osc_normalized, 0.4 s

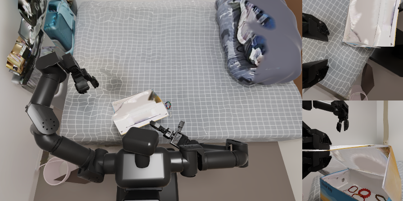R 253 -47 285, 56 83 5, 0 5 -100, 3. L 425 325 484, -10 -3 -99, -49 87 2, 49. Camera 7 -39 1360, 36 -1 -93, -2 -100 0

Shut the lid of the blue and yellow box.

[-0.111, -0.035, -0.252, 0.001, -0.028, 0.000, 1.00, 0.001, -0.003, 0.003, 0.001, 0.000, -0.001, -0.22]
